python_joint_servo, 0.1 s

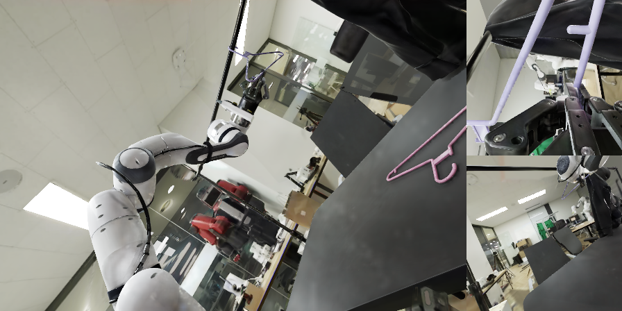R joints 2 27 2 -85 -98 108 23, 786 -170 558, 40 -92 -1, 1 1 -100, 7. Camera -58 -566 339, 68 71 18, 46 -22 -86
arm.servo_j([0.042, 0.466, 0.037, -1.479, -1.713, 1.890, 0.395])
arm.gripper.move(0.007)

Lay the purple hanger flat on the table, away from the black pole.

arm.servo_j([0.042, 0.457, 0.037, -1.477, -1.711, 1.890, 0.387])
arm.gripper.move(0.000)
